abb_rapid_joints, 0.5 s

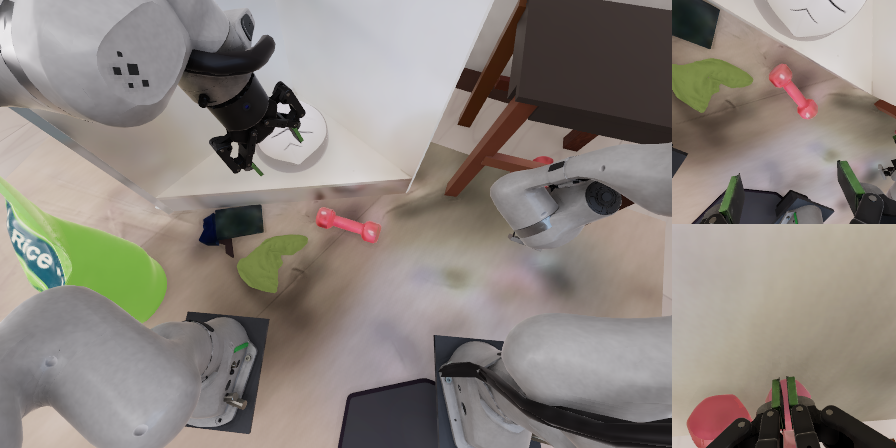R joints -44 44 23 -142 23 207 142, 470 -493 31, 37 -10 -92, 23 97 -1, 8. L joints -26 -37 6 -151 -7 120 -61, 345 146 418, 4 -20 -98, 70 -69 17, 87. Camera 63 7 824, 36 6 -93, 9 -100 -3
T_ROB_R: MoveAbsJ [-43.7,43.7,23.5,-142.1,23.3,207.3,142.5], vmax, fine, tool0;
T_ROB_R: g_MoveTo 7.8;
T_ROB_L: MoveAbsJ [-26.4,-37.2,6.4,-150.7,-6.5,120.0,-61.4], vmax, fine, tool0;
T_ROB_L: g_MoveTo 86.9;

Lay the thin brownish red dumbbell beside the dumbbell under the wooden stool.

T_ROB_R: MoveAbsJ [-44.6,46.2,24.1,-139.9,21.6,208.7,142.7], vmax, fine, tool0;
T_ROB_R: g_MoveTo 7.9;
T_ROB_L: g_MoveTo 86.3;
